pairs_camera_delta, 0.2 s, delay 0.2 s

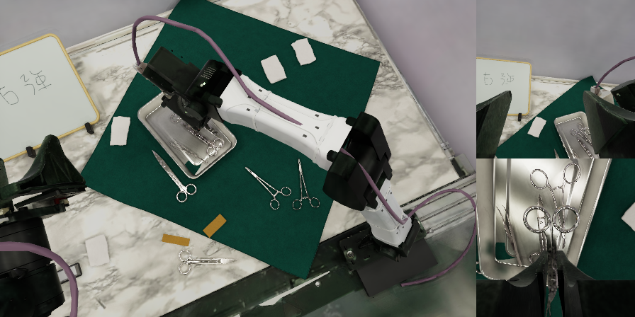R -95 -94 723, -32 -5 95, 62 -77 16, 12. L -287 -3 413, -33 -94 9, 93 -34 -16, 88. Camera 774, 0 -22 -97

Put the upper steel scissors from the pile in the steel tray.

R: position x=-30 y=-37 z=+14 rotation rx=+1.0 ry=-2.8 rz=-0.4 grip=-12
